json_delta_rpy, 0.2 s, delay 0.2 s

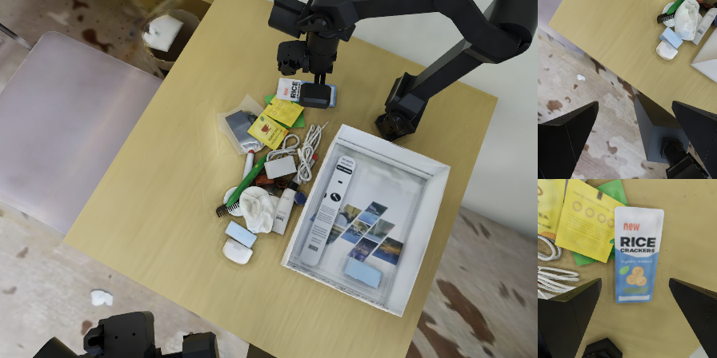R 208 -335 52, -2 4 -100, 30 -95 -5, 78. L 235 239 223, 13 -20 -97, -83 -56 0, 86. Camera 140 68 774, 9 -21 -97, -91 -41 0

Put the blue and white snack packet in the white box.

{"right": {"position": {"x": -1.3, "y": 0.2, "z": 0.2}}}
